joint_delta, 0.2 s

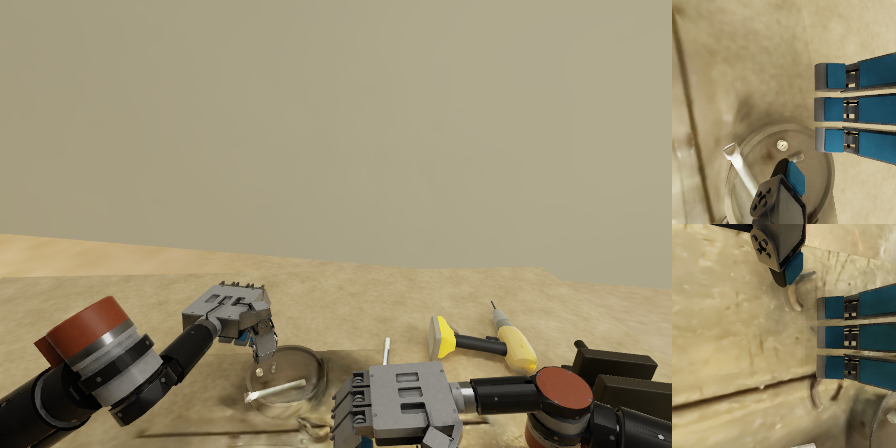R joints 156 -76 9 72 -32 30 -89, 428 -75 22, 1 -4 -100, -59 -81 3, 30, tips -99 -65 136, -97 -108 133, -71 -124 130, -45 -139 126. L joints -150 -83 -34 97 11 -72 126, 633 155 80, -3 0 -100, 92 40 -2, 22, tips -99 69 133, -92 104 129, -65 117 125, -37 128 117. Torso joints 515. Base. Camera 113 0 547, 94 0 -35, 0 -100 0

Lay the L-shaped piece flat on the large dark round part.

R499492501482507521487501m500500500r500501500 L500500500500500500500503t500500500i500499500m500499500r500499499 B500500500
